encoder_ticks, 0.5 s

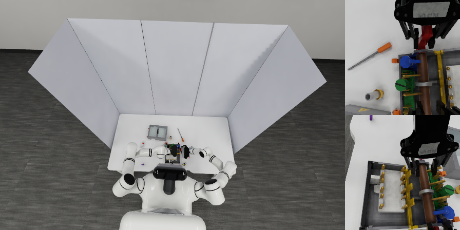R joints 29 92 -136 -77 68 35 -63, 366 -86 87, 29 50 -82, 94 1 34, 22. L joints -61 -105 155 81 -34 -59 -2, 358 27 86, 37 -16 -91, -93 -4 -37, 29. Camera -82 -11 1504, 50 2 -87, 6 -100 1
2376,3100,500,1170,2820,2443,1326,22,1354,850,3816,2973,1662,1375,2027,29

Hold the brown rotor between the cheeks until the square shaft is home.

2351,3034,515,1069,2804,2477,1376,20,1354,850,3816,2973,1662,1375,2027,28
